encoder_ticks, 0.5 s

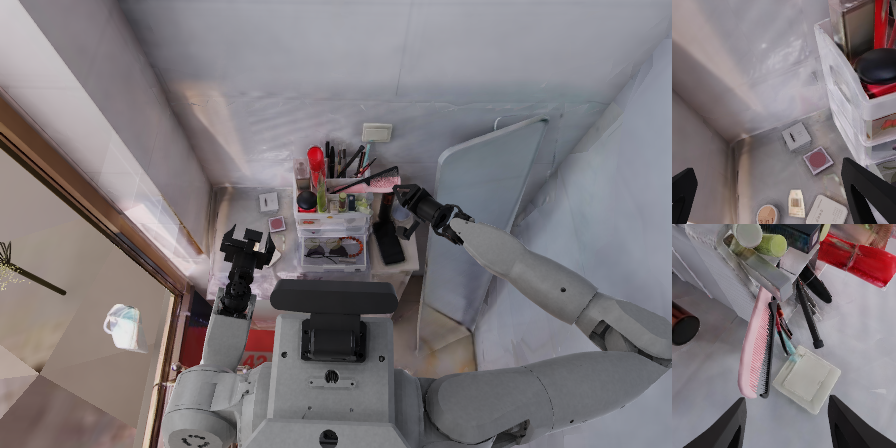R joints -62 -72 83 118 40 -1 10, 579 -159 336, 68 63 -39, -2 54 84, 49. L joints -25 16 0 -140 -5 45 2, 450 243 312, 95 0 -32, -10 -94 -31, 89. Camera -30 -15 1413, 42 3 -91, 5 -100 -1
1343,1228,2996,3395,2502,2034,2167,49,1764,2234,2048,449,1995,2554,2066,89

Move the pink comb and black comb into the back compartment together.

1357,1225,3000,3388,2497,2023,2140,50,1761,2234,2047,452,1995,2549,2065,89
